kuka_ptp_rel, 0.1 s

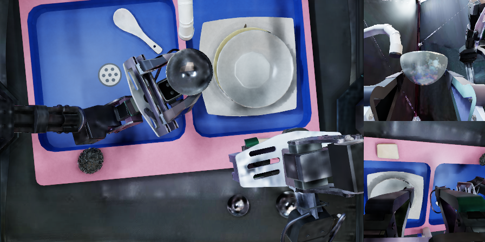R joints 9 -10 -3 0 89 -91, -51 -122 294, -3 21 -98, -17 96 21, 28. L joints 0 28 35 158 103 13, 69 -15 257, 35 -70 62, -90 -44 0, 61. Camera -2 0 859, -1 -1 -100, 0 -100 1

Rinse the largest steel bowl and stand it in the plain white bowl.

R: GRIP(28.2)
L: PTP_REL {A1 1.18, A2 0.62, A3 -0.22, A4 -0.01, A5 0.27, A6 -0.15}
L: GRIP(55.5)
